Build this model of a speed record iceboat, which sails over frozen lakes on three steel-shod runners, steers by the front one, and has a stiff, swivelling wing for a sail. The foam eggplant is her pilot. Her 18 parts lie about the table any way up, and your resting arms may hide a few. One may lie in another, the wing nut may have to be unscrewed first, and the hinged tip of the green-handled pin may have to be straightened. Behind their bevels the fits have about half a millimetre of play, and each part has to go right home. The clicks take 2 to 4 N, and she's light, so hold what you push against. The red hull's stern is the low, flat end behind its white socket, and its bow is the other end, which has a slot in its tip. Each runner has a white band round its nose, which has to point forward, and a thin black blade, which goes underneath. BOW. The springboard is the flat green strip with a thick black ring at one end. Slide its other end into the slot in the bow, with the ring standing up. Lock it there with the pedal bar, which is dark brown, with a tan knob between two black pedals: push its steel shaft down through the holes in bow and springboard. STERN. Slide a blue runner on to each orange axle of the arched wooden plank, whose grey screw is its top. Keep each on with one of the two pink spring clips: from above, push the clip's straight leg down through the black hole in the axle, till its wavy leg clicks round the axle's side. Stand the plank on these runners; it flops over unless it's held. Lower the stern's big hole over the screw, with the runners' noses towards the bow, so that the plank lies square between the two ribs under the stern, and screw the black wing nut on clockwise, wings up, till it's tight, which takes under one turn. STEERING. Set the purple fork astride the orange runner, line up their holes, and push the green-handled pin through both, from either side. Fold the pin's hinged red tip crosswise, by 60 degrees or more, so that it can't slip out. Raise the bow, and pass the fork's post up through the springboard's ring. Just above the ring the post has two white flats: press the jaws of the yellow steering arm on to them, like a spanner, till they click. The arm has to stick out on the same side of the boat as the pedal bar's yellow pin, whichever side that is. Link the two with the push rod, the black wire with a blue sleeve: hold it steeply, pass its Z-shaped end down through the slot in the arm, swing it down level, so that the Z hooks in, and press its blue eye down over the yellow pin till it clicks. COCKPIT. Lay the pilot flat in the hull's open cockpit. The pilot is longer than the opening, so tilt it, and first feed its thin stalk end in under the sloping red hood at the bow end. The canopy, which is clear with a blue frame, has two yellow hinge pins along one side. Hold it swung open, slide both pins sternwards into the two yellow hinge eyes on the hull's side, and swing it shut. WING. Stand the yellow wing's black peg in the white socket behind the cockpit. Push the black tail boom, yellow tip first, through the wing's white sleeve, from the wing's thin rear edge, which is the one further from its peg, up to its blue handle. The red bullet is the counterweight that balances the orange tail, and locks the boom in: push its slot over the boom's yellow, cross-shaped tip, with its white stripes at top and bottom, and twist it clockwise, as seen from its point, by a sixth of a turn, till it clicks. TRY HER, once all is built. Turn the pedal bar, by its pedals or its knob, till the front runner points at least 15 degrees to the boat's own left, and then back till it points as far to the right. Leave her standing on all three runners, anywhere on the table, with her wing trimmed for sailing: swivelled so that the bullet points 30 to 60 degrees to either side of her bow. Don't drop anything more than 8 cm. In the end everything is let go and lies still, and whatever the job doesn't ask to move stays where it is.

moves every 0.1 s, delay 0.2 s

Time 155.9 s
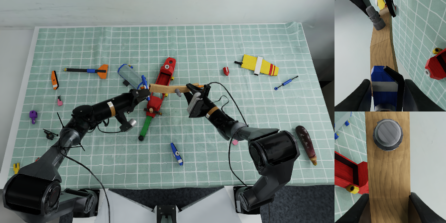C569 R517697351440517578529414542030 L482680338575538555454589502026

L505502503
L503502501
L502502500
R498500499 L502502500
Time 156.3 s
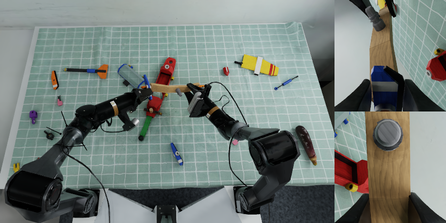C569 R518697352441517579530414542030 L484681339574537556454589502026

R498500499 L502502500
R498500499 L502502499
R498500499 L501501499
R498499499 L501501499
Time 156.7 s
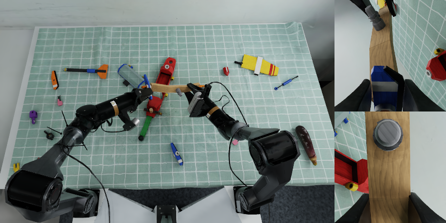C569 R518697352441518579530414542030 L484681339574537556454589502026

R498499499
R498499499
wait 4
L500499499
L500498499500499500500
L500498499500499500517
L500498499500500500517
R502499501 L497498500500499500509
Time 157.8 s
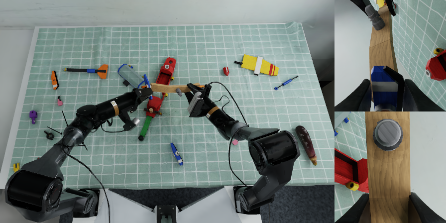C569 R518698351441518578529414542030 L484681339574538556454589502029

R507499504 L494498502
R508499505 L494498502
R507499504 L495498502
R505499503 L496498502
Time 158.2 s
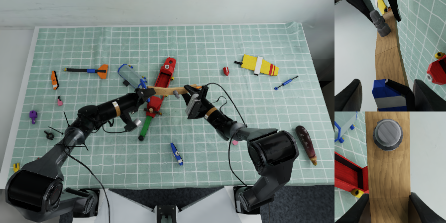C569 R516698350439518577528414543030 L485681338575538555454589502042

R502499502 L496498501
L497499501
hold
hold
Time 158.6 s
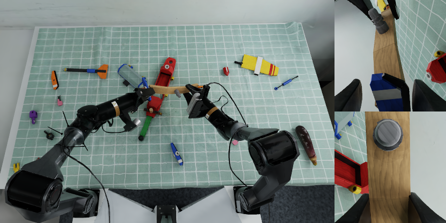C569 R517698351439518578528414542030 L485680338574538556454589502042

hold
R508490503499501502490 L495499498
R515481504499502503490 L492497495
R522472505499503504490 L489495491500500499500
R525469504500502503490 L489493487499500498500
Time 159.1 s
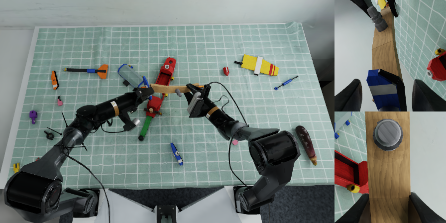C569 R519696352440517578530415542030 L484680338574537556454589502042

R527469504500503503490 L490492486498501497500
R529470503500503502490 L501490491496500493500
R530470502499504502490 L511489496495500489500
R531471501499504501490 L517489500494499487500
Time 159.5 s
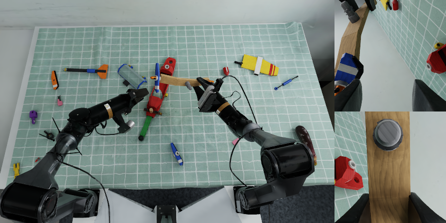C569 R529685353443514581538417540030 L479676336574536558456590501042

R533473499499505501490 L522487502493499485495
R535475498499506500490 L526488504492499484495
R535477497499506499490 L527489505492499484500
R537478496499507499490 L527490506492498484500
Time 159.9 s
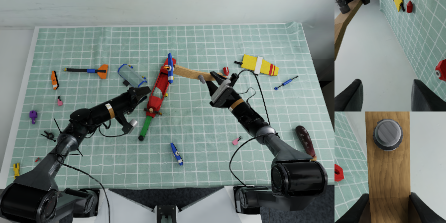C569 R540676354448512584543418538030 L484672336577529558468595495038

R538479495499508498490 L527491506491498485500
R538480494498509498490 L526492507491498485500
R539481492498510498490 L526494507490497486500
R540482491498511497490 L526496507489497486500
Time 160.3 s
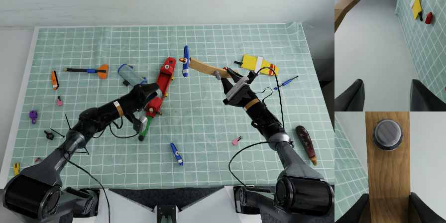C569 R551669352454512588546418536030 L492669337579521557483598488038

R540483490498512497490 L526497507489497487500
R541484488498513497490 L526499506489497487500
R542485487498514497490 L526501505488497487500
R542486486498514496490 L526502504488497488500
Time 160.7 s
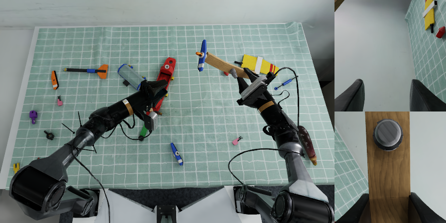C569 R564663349464514592549418531030 L500668338580516558497597477038

R542487484498515496490 L527503503487497488500
R542487483498516496490 L527504502487497488500
R541488482498516496490 L526506502487497489500
R541489480498517496490 L527508501486497489500
